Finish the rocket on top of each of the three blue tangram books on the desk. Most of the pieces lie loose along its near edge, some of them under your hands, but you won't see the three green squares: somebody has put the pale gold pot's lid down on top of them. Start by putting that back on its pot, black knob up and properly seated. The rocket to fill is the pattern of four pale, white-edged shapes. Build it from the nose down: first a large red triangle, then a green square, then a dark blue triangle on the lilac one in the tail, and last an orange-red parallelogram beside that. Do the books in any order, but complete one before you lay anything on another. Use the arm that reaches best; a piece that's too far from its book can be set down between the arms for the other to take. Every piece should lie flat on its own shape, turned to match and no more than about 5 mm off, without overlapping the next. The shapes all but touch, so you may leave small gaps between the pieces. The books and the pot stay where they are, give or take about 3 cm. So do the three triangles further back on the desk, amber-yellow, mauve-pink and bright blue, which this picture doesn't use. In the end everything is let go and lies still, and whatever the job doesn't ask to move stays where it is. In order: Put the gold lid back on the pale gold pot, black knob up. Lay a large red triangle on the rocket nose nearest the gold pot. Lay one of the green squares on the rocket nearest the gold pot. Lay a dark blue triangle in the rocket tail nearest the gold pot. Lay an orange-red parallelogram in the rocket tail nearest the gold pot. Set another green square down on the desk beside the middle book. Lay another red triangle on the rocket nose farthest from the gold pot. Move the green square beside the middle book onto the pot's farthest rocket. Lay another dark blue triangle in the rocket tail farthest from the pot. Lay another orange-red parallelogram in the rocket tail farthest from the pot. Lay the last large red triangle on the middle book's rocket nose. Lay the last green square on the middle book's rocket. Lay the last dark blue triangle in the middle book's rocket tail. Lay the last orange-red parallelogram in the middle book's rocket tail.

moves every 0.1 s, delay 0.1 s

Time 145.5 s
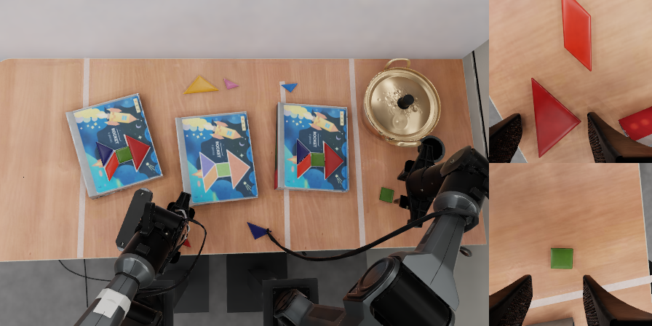C578 R596697272499600498477498403044 L478713251499600498531502595060

hold
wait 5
L500501501501500500474
L500501501501500500474
L500501500500500500486
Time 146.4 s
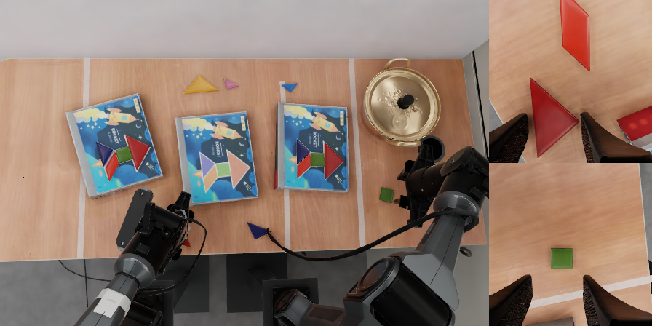C578 R596697272499600498477498403044 L478713251499600499531501595040

L500501500500500500494
L499501499500500500494
L499501499500500500494
L499496499500500500504
L499491499
L502475503500503500500
L506460507500506500500
